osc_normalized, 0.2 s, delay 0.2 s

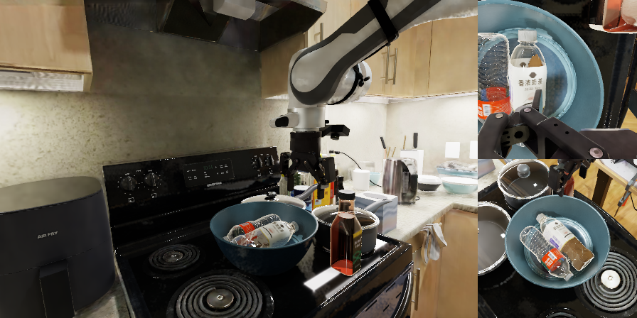R 555 15 211, 3 -1 -100, -100 -5 -2, 88. Camera 179 481 392, 81 -57 -14, -58 -81 -4

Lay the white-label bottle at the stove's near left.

[0.081, 0.079, -0.116, 0.001, 0.002, -0.018, -0.99]
